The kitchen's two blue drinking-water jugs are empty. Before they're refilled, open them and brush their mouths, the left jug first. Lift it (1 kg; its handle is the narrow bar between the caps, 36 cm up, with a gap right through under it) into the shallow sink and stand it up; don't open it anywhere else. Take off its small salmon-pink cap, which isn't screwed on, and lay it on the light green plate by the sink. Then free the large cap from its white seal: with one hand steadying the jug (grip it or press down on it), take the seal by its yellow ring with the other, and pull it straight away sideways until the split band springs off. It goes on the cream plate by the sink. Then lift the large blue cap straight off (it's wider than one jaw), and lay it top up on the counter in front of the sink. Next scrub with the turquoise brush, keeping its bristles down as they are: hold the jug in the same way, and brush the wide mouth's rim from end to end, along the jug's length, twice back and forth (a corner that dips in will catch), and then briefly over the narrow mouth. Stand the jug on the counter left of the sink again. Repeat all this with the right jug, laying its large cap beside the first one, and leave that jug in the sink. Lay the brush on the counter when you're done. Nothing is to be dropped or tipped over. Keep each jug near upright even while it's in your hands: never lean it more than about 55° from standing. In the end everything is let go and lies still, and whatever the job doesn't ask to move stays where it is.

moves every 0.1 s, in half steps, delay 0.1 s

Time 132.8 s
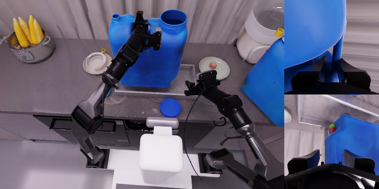C559 R556654362468548582407500464053 L503606401527513595500401514018

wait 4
L492500498
L486500499
L472500497500500502490
L458496494
L437490491500498502490
L425486492
L411484488500496502490
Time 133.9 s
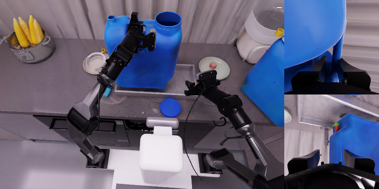C559 R556654362468548582407500464053 L496608402527515595501401515018

L403486487500496500490
L391488483502492500490
L385488484502490498490
L377486482504486498490
L375484480504484496490
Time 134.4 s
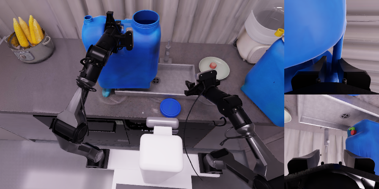C559 R556654362468548582407500464053 L472606399519516597501401516018

L375486482506482496490
L375488484506480496490
L377492490504478496490
L380494494504476494490
L380498498504474494490
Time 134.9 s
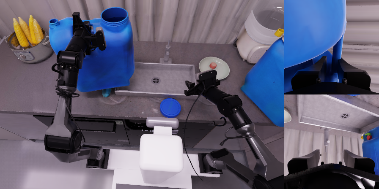C559 R556654362468548582407500464053 L441602394500513599500401513018

L380502500502474492490
L378504504502474492490
L376502506504472492490
L374500508504472494490
L372498512506472494490
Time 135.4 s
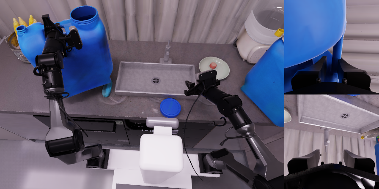C559 R556654362468548582407500464053 L409602390473513595497401513018

L369498517506472494490
L367500519508474494490
L371500520508474494490
L375500518510476494490
L387498516510478494490
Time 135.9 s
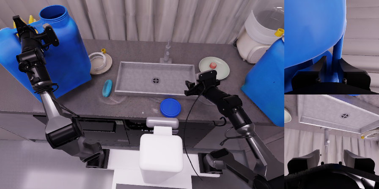C559 R556654362468548582407500464053 L380604389451514586494401513018

L394496511512480495490
L410496510512482495490
L422494508512486497490
L440490509512488495490
L450488508512492497490
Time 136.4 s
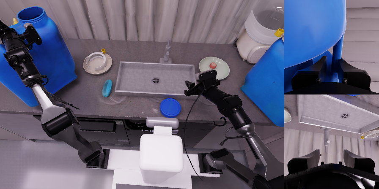C559 R556654362468548582407500464053 L359607389438516577491401513018

L468484508514496497490
L478484505512498497490
L492482506512500497490
L502478508514502497490
L510478505514504497490
